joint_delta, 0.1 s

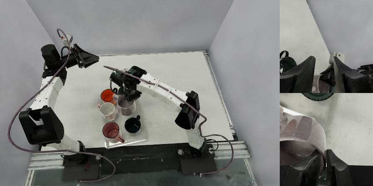R joints 55 117 119 -78 15 29, 259 19 189, 35 6 -93, 39 -92 9, 7. L joints 7 93 76 7 66 -53, 415 191 342, 52 -85 -7, -37 -30 88, 31. Camera -139 -7 919, 51 -2 -86, -5 -100 -1

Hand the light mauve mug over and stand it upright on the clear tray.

R499492502493517505493 L507485483505500495501
